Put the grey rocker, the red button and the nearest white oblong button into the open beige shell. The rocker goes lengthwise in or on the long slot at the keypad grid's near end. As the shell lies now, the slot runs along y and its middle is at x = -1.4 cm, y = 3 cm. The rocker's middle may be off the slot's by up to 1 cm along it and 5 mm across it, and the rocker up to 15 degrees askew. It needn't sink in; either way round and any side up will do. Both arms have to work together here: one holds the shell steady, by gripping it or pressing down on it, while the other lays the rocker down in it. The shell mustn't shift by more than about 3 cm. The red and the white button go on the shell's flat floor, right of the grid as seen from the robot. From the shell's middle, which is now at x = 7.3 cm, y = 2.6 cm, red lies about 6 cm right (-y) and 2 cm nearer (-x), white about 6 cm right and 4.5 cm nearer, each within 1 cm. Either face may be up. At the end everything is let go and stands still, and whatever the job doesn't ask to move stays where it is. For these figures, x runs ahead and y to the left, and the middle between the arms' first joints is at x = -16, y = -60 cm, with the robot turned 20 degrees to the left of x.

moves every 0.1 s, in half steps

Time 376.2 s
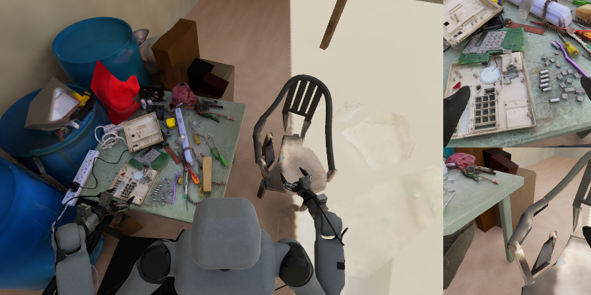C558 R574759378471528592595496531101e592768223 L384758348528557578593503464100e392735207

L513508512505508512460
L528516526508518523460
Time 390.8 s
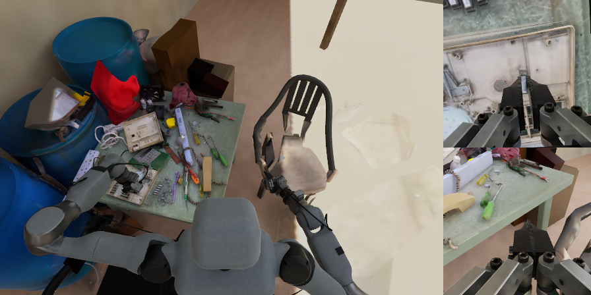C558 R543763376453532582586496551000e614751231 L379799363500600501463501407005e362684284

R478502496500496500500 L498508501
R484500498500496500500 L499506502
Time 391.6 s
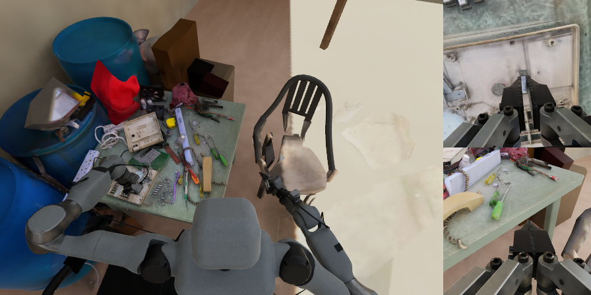C558 R539764376450532580584496554000e617749234 L379801363500600501463501407005e362684286

R496498501e507492506
R498496501e507492504
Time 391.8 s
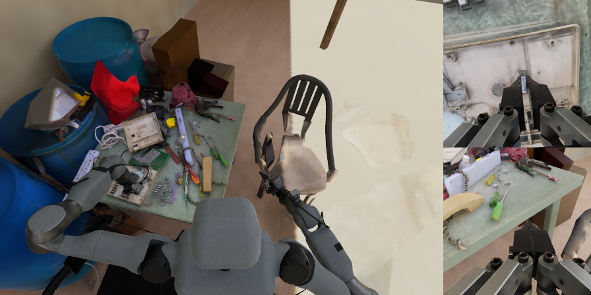C558 R539764376450532581584496554000e618748234 L379801363500600501463501407005e362684286

hold
hold
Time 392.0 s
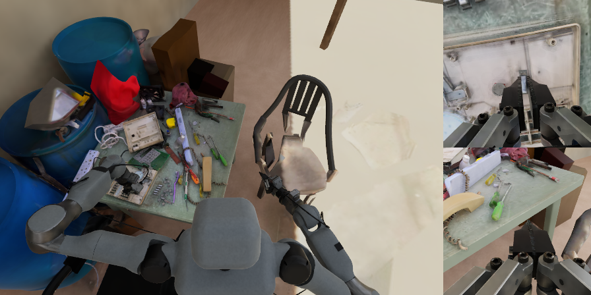C558 R538764376450532581584496554000e618748234 L379801363500600501463501407005e362684286

hold
R488500499500498500500 L500498500500500500514
R480502499500496500500 L500500500500500500512
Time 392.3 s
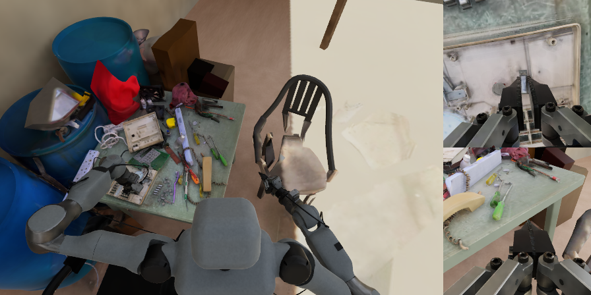C558 R537764376450532580584496554000e619748235 L379801363500600501463501407010e362684286

R464502496498492499500 L505474497500502500514
R453504498498490499500 L509450496500502500506
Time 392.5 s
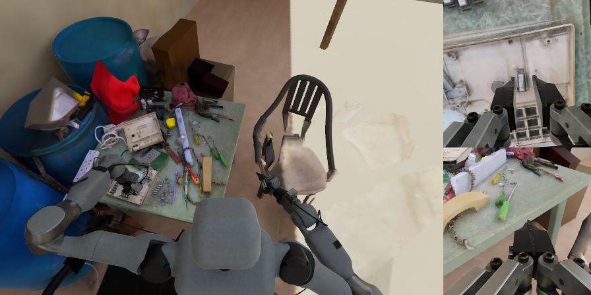C558 R534764375447533578582496557000e620748238 L379798363500600500463500407018e362684285

R437504495500488500500 L539456494
R429508495500486500500e528494564 L562476486
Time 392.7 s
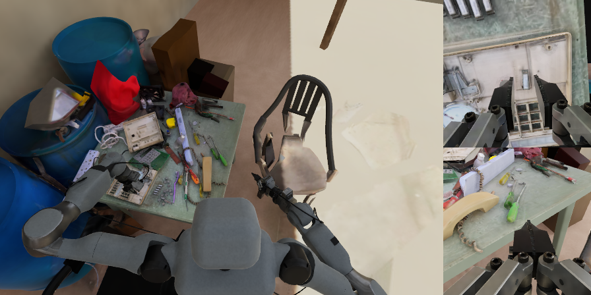C558 R527765375444533576580496560000e622748243 L383794363500600501463501407020e362683283

R431506496499486498500e526496565 L566488477
R431506496499486498500 L566492479
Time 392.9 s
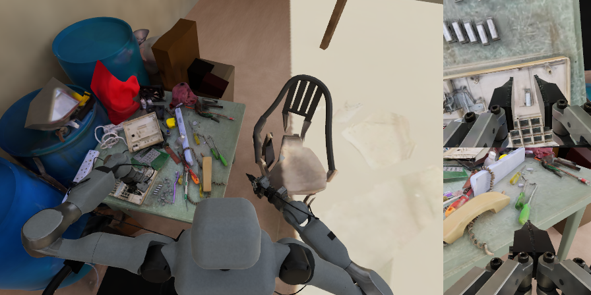C558 R521766374441534573577496564000e624748250 L390793360500600501463501407020e362683283

R427506495500486500500 L568498479500504500500
R424508496500486500500 L574500481
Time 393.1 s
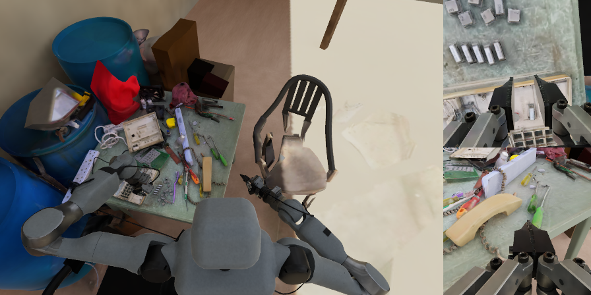C558 R513767374437534570574496568000e625750255 L396793359500600502462501407020e363681284

R452504499500492500500e499514548 L548502484e508482515
R451502499500492500500e499516549 L548500484
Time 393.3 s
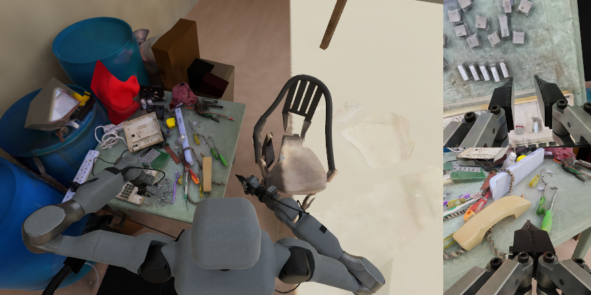C558 R508767374436534568572496570000e624753260 L401793358500600502462501408020e364679285

R437508497498488499500 L557502480
R428506497500486500500 L568502477498504499500
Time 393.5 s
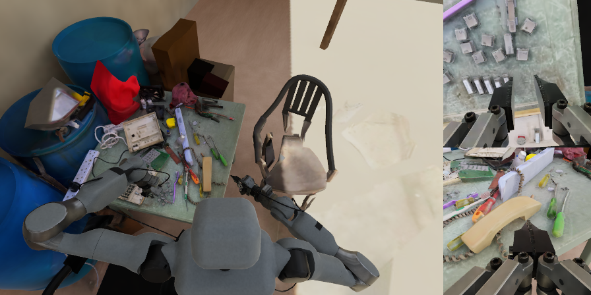C558 R502768373433535565569496573000e622757265 L407793356500600501462501408020e365678287

R457502499500492500500 L544502483
R463504498500492500500e496506538 L537502487
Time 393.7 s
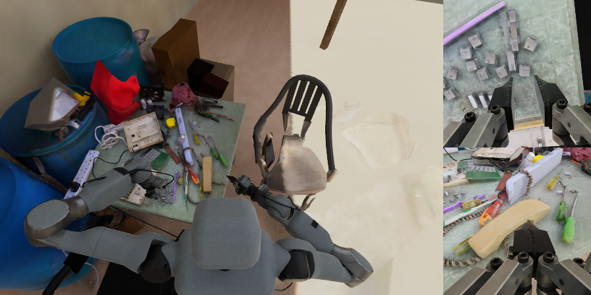C558 R497768373431535563566497575000e620759269 L411793355500600501461501408020e365676289

R461504500500492500500e496504545 L539502488
R461504500500492500500 L539500488
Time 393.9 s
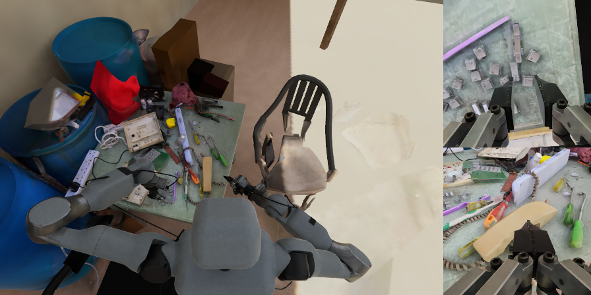C558 R494769373429535561564496577000e620760273 L415793354500600501461501408020e366676291

R467504499 L530502488
R477504500500496500500 L521502491e500504506
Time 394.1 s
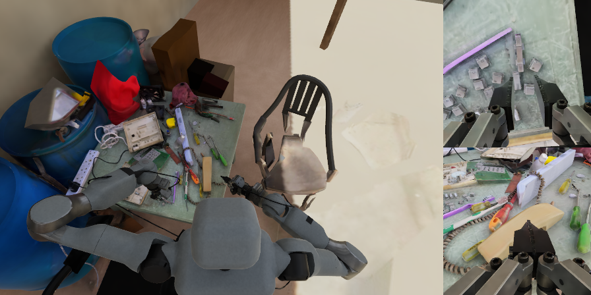C558 R491769372428535560563497578000e619762275 L417793353500600501461501408020e367675292

R482502499e507488529 L519502493
R485502502500496500500e510482532 L516500494
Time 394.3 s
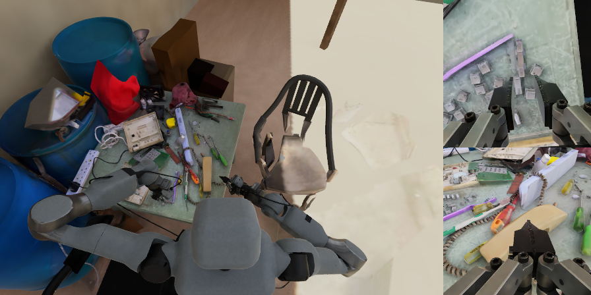C558 R489769372427535559562497578000e619761277 L419793353500600501461501408020e367675293

R485502500 L514500494
R487504501 L512500495
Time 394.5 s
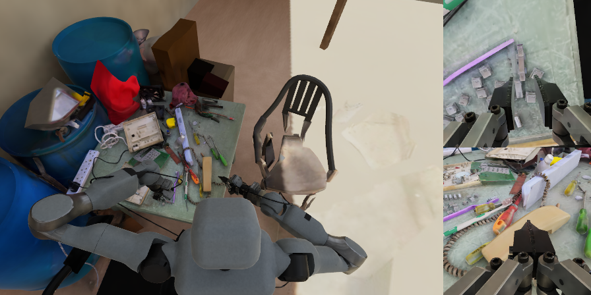C558 R488769372427535558561497579000e619761279 L420793352500600501461501408020e367675294

R488502499500498500500 L512500495
R490502499e508486525 L512500495
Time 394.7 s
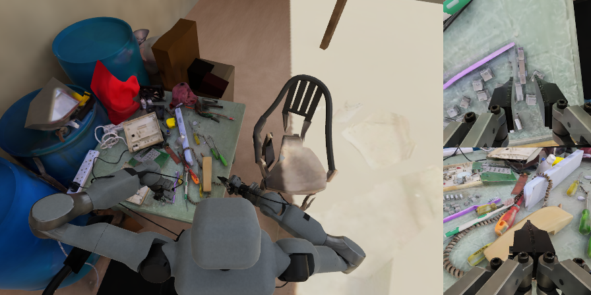C558 R487769372426535558561497579000e619761280 L421793352500600501461501408020e367675294

R489502501e511480528 L512500495501502498500
R491502502501498498500 L510502494
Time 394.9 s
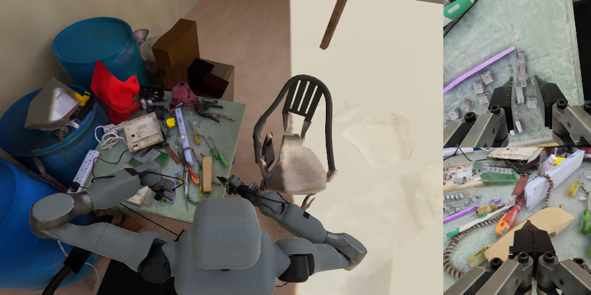C558 R486769372426535558561497579000e620759283 L422793352500600501460501408020e367675294

R494502500 L507500496
hold
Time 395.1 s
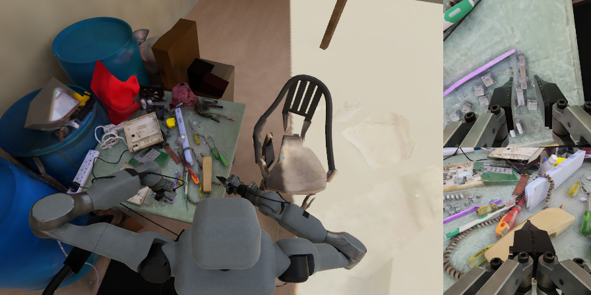C558 R485770372426535558561497580000e620759283 L423793351500600501460501408020e367675294

hold
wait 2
R478502498500496500500 L502520499500496500500
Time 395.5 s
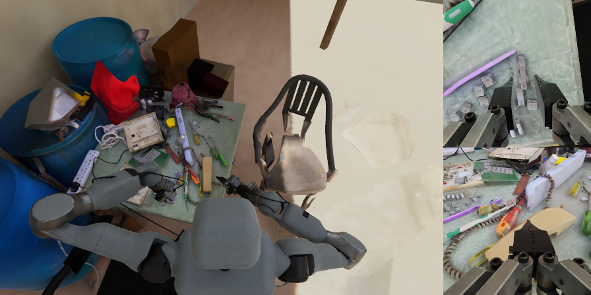C558 R485770372426535557560497580000e619760284 L423794352501600502460502408020e367675295

R457504497500492500500 L502540499500492500500
R443506497500490500500 L502544494
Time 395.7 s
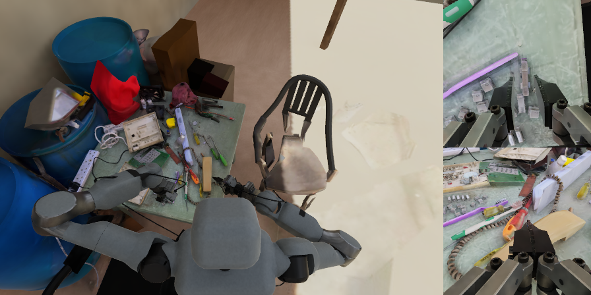C558 R480770372424535555557497582000e616762287 L423798351501600502463502407020e368676297

R438508498500492500500e469520554 L499538496
R432506498500490500500e467516561 L498522499
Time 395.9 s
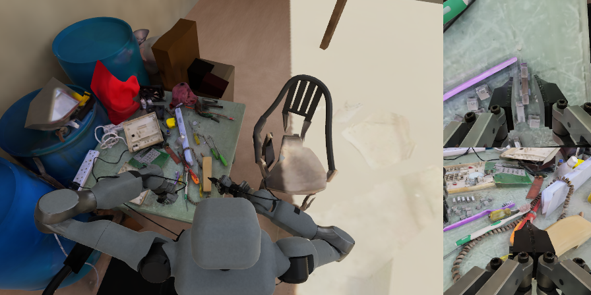C558 R473771371422535552555497583000e613765292 L423801351501600501463501407020e368677298

R428506497500488500500 L498512499
R428508497500490500500 L499504502499500502480
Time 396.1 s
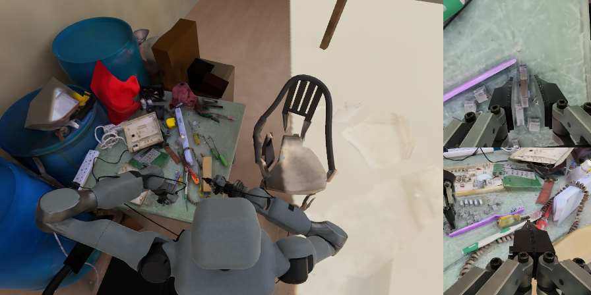C558 R466772371420535549552497586000e608768298 L423802351501600501463501407016e368677299

R428510497498490499500 L498502501499500502480
R428510497498490499500e458504561 L495478503500500500489
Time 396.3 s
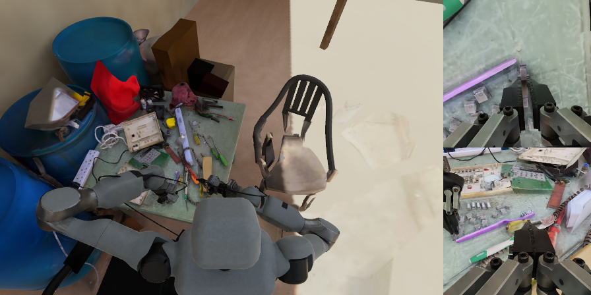C558 R459773370419536546548498587000e603770303 L423802351500600501463501407005e368676299

R428510499500490500500e463496567 L493454502500500500495
R428510497502488501500 L473454507500500500495
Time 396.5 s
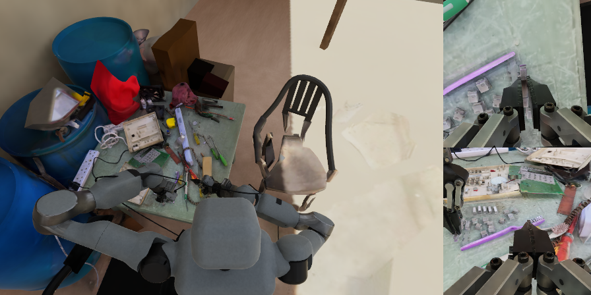C558 R451773370417536543545498589000e599770309 L422797351500600500463500407005e367676296

R426510496500488500500 L452466508501500498495
R434510500500490500500 L444476509e476528444
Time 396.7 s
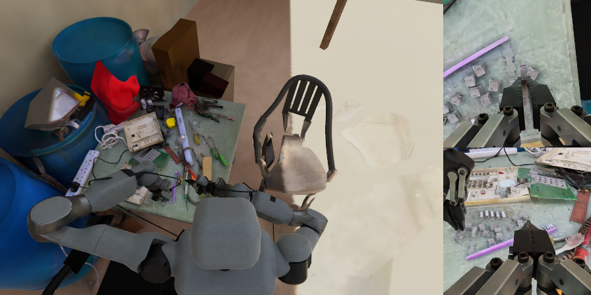C558 R444774369415535539541498591000e594771314 L417794351500600500462500407005e365677291

R435510501500492500500e459492553 L441486511
R433512502500492500500e458486557 L435496511
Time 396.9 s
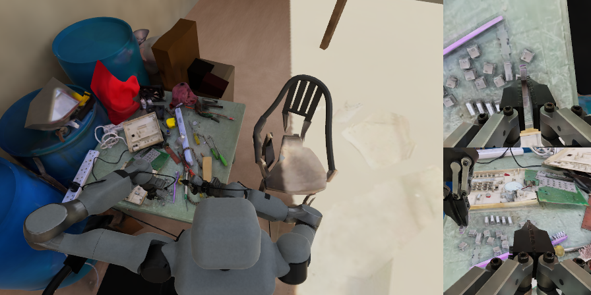C558 R437775369414535537538498592000e589770318 L411793352501600501462501407005e363681286

R429512501500490500500 L429500510502496501495
R429518503500488500500 L429500510
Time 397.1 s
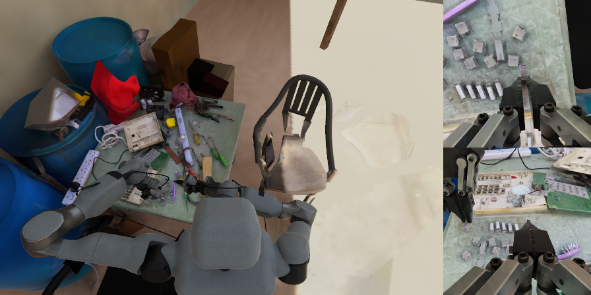C558 R430776369412535533534498594000e584770323 L404793353500600501463501407005e362684281

R429522508500490500500 L429500510
R432522513500492500500 L429500510e498504479
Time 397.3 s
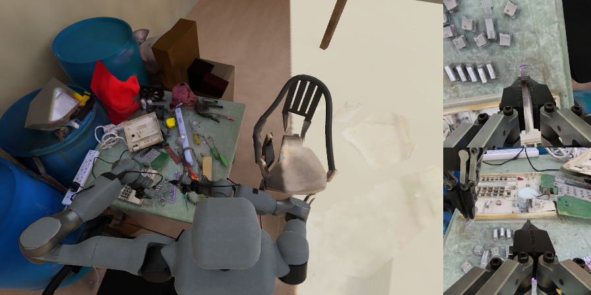C558 R423778369411535530531498595000e578770326 L397793354501600501463501407005e361687278

R434526513500492500500e449482542 L428500512500496500495e502490486
R435530517500492500500e451478543 L425500510
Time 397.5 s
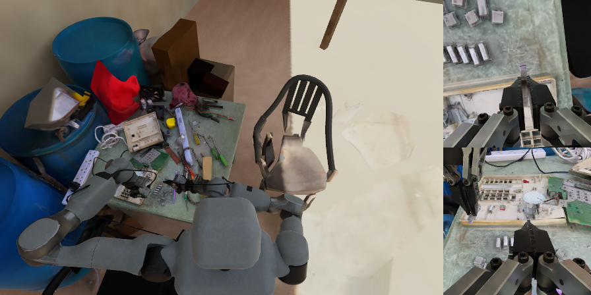C558 R416780370410534527528498596000e572769330 L391793355501600501463501407005e361686276

R436534520500494500500 L425500509
R438534520 L428500507e505484497
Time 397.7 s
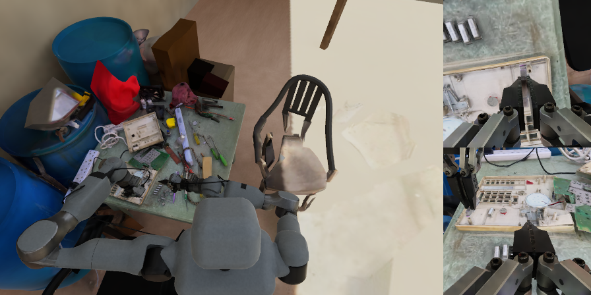C558 R409783372409534525526499597000e567768333 L384793356501600501464502407005e361686275

R440538521 L425500509499496502495e508476502
R442536522 L425500509
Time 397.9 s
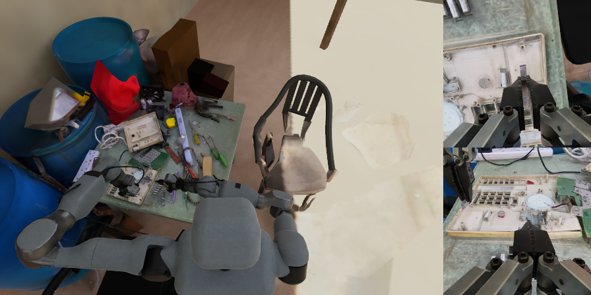C558 R403786373409534525526499597000e561768334 L377792357500600501464501407005e361684275

R447540519e446494514 L428504507
R455538519e455492513 L432504506
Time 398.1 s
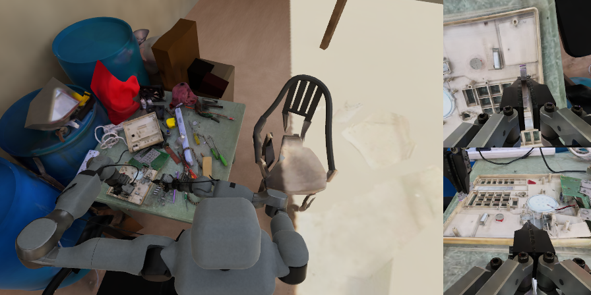C558 R397790375409534525526499597000e555768335 L370793358500600501464501407005e361684276

R469534514 L445506504e504488507
R481530509 L458514503e505488514
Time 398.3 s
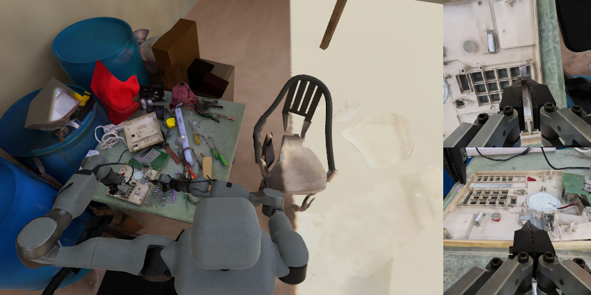C558 R395793376409534525526499597000e552767336 L366793359500600502465502406005e361683276

R488528507 L465520499498498499495
R491526504 L471522498
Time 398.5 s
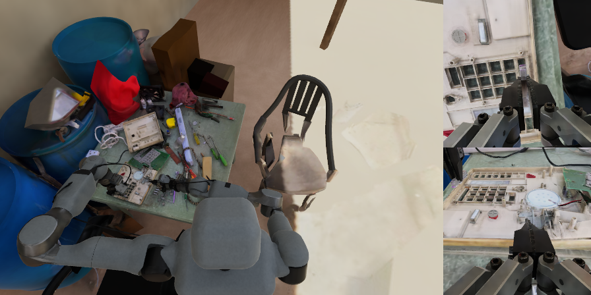C558 R393795377409534525526498597000e551768335 L362795359500600501465501406005e361683277

R494516500 L481512501
R496516499 L492510500
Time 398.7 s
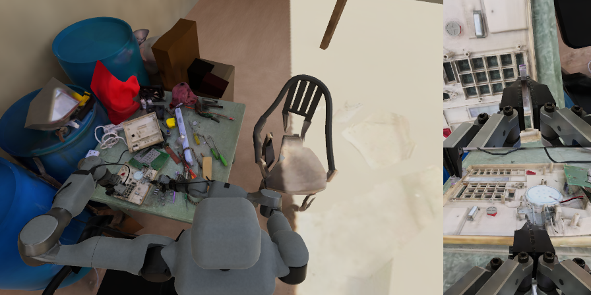C558 R393797377409534525526498597000e550768335 L361796359500600501466501406005e361684277

R498514499e498494506 L498512501
R498516499e498492508 L500512500
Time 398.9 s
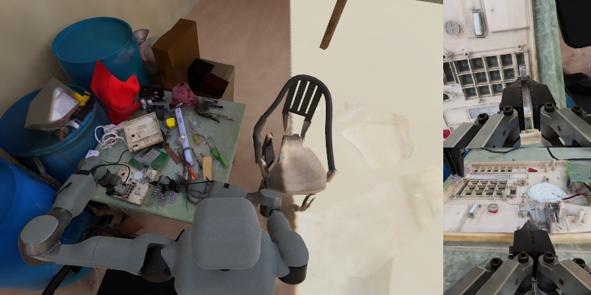C558 R393798376409534525526499597000e550768335 L361797359501600501465501406005e361685278

R499512504 L499510498
R499512504 L498508499
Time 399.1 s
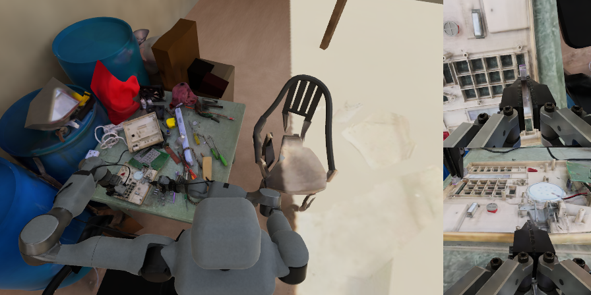C558 R392799377409534525526498597000e549767336 L361798359501600501465501406005e361685278

R499516502 L498510499
R502516501 L498506499
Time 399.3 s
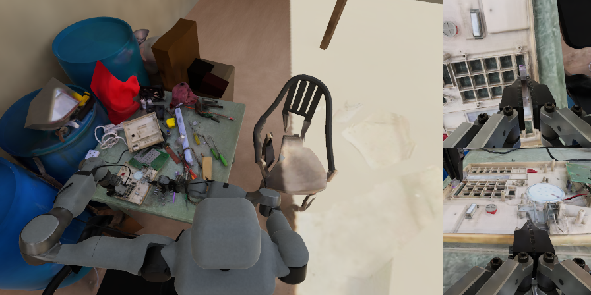C558 R392799377409533525526498597000e549767336 L361799359501600501465501406005e361685278

R504518499
R504520499
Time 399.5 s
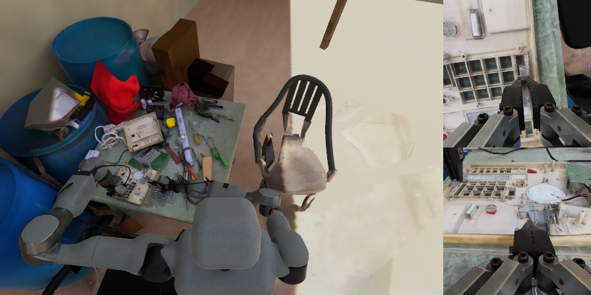C558 R392799377409533525526498597000e549767336 L361799359501600501465501406005e361685278

R504520499
R504520499
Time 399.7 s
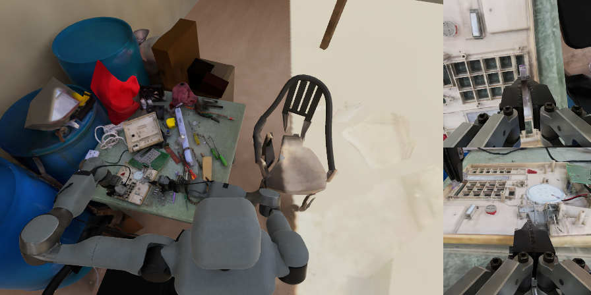C558 R391799377409532525526498597000e549767336 L361799359501600501465501406005e361685278

R506520500
R506520500
R506520500
R506520500
R507520498
R507520498
R506520500 L502504501500496500495
R506520500 L504508499500494500495
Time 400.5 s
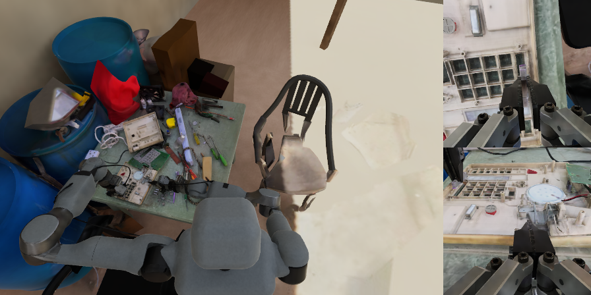C558 R391799377409532525526498597000e549767336 L361799359500600501467501405005e361686278

R507520498 L506510500500494500495
R507520498 L506506500
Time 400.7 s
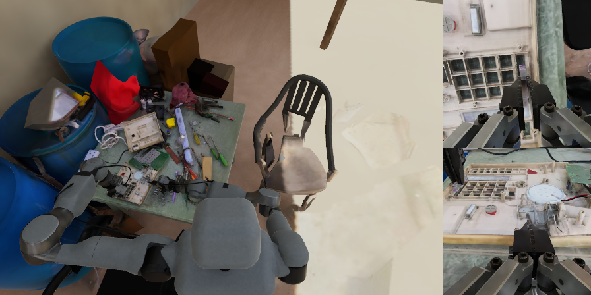C558 R391799377409532525526498597000e549767336 L361800359500600501469501405005e361686278

R506520500 L506506500
R506520500 L506508500
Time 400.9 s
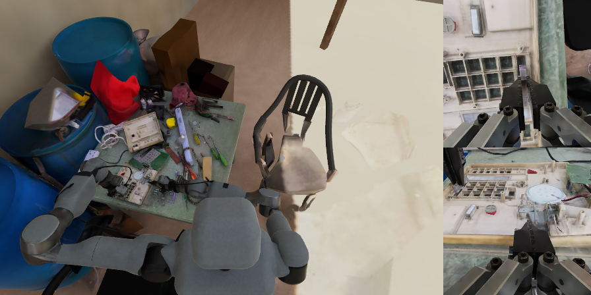C558 R391799377409532525526498597000e549767336 L361801359500600501469501405005e361686278

R507520498 L504508499
R507520498 L504504499
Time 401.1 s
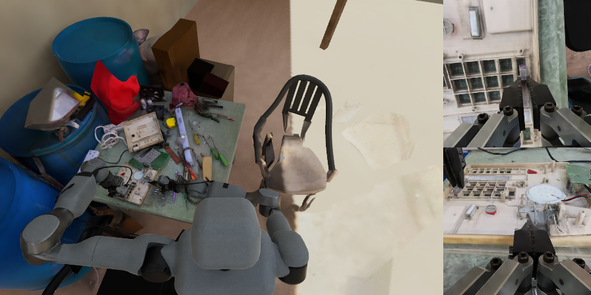C558 R391799377409532525526498597000e549767336 L361801359500600501469501405005e361686278

R506520500 L502500501
R506520500
R507520498
R507520498
R506520500
R506520500
R507520498
R507520498
R506520500 L502500501500500500514
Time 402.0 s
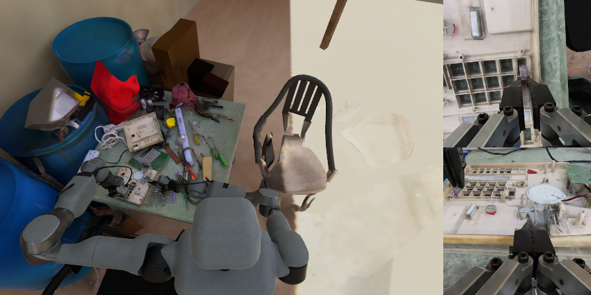C558 R391799377409532525526498597000e549767336 L361801359500600501469501405006e361686279

R506520500 L502500501500500500512
R506520500 L500500500500500500510
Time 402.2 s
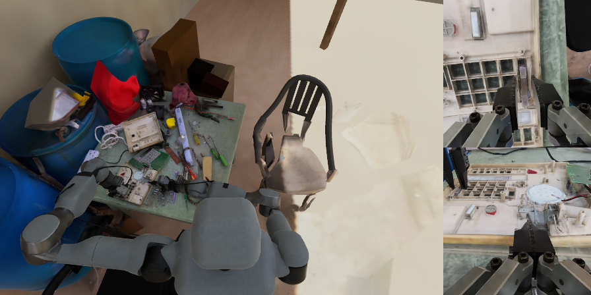C558 R391799377409532525526498597000e549767336 L362801359500600501469501405015e361686279

R507520498
R507520498
